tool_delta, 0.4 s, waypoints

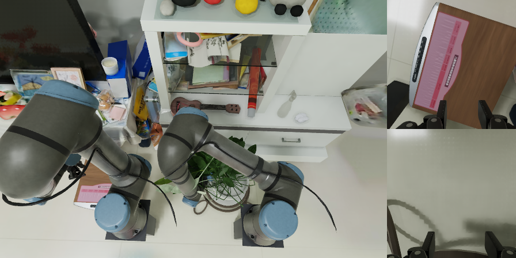R 29 1369 315, 20 96 -21, 4 20 98, 60. L -529 1027 317, 12 99 -3, -28 6 96, 40. Camera 1426, 0 88 47, 100 0 0

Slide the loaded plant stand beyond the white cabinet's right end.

R494505524500500500501 L500500500500500500501
